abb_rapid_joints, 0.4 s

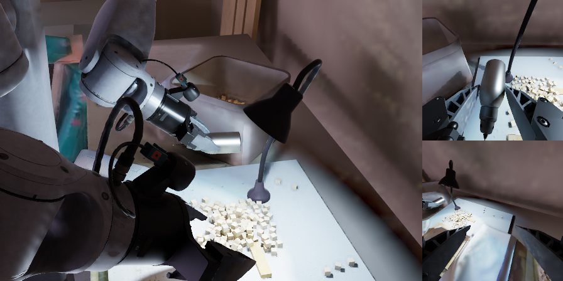R joints 14 57 -9 -129 55 31 50, 251 -389 286, 75 34 -57, 40 -92 -1, 82. L joints -2 -61 47 -135 -107 -40 84, 343 87 105, 75 1 -66, 1 -100 -1, 44. Camera 151 -793 655, 18 84 -51, 98 -21 0
T_ROB_R: MoveAbsJ [13.7,57.3,-9.3,-128.9,54.8,31.0,50.2], vmax, fine, tool0;
T_ROB_R: g_MoveTo 82.0;
T_ROB_L: MoveAbsJ [-2.5,-61.4,47.2,-134.8,-106.9,-40.1,83.9], vmax, fine, tool0;
T_ROB_L: g_MoveTo 43.9;

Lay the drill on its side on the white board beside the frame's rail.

T_ROB_L: MoveAbsJ [-2.9,-63.7,48.6,-134.2,-105.6,-39.4,80.7], vmax, fine, tool0;
T_ROB_L: g_MoveTo 0.0;
